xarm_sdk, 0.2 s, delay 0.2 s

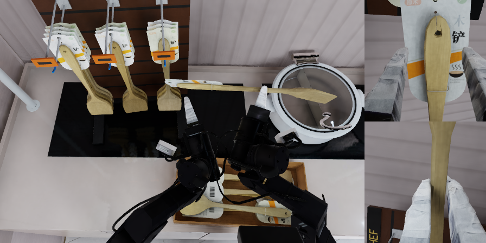R 428 -29 455, 93 -34 13, 11 -8 -99, 17. L 406 160 422, 92 31 25, -29 9 95, 49. Camera 72 161 1042, 42 2 -91, 3 -100 0
right.set_servo_cartesian([427.7, -29.5, 454.7, -82.3, -2.3, -110.5])
right.set_gripper_position(141)
left.set_servo_cartesian([405.6, 159.7, 422.4, 75.3, 9.8, 106.1])
left.set_gripper_position(413)

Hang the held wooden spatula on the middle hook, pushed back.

right.set_gripper_position(0)
left.set_servo_cartesian([441.6, 169.6, 437.2, 76.2, 8.0, 104.3])
left.set_gripper_position(350)
